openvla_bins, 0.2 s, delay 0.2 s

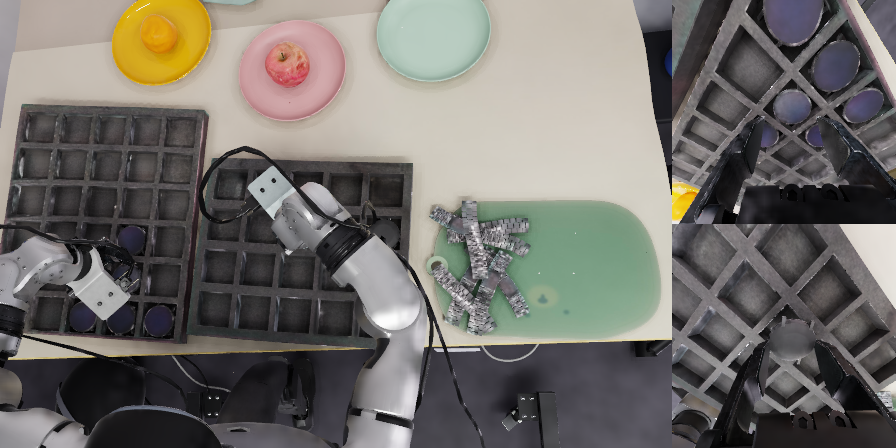R -52 3 843, -5 1 100, 76 -65 5, 48. L -350 79 875, 16 22 96, -75 66 -3, 58. Camera 867, -16 -22 -96

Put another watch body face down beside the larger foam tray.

128 128 128 128 128 128 115 128 128 128 128 128 128 181
